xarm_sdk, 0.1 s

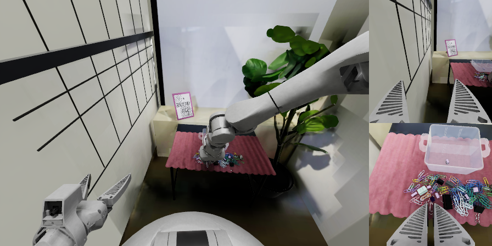R 533 -103 28, 38 -1 -93, -2 -100 0, 12. L 343 262 189, 95 0 -33, -1 -100 -2, 119. Base. Camera 40 24 609, 82 -2 -57, -3 -100 -1
right.set_servo_cartesian([533.1, -102.6, 27.6, 180.0, -22.3, -1.4])
right.set_gripper_position(88)
left.set_servo_cartesian([342.9, 261.8, 189.1, -176.3, -70.9, -4.0])
left.set_gripper_position(842)
base.move(0.0, 0.0, 0.0)

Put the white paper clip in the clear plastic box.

right.set_servo_cartesian([533.9, -102.1, 25.5, 180.0, -22.5, -1.4])
right.set_gripper_position(98)
left.set_servo_cartesian([342.9, 261.9, 189.2, -176.3, -71.0, -4.0])
left.set_gripper_position(840)
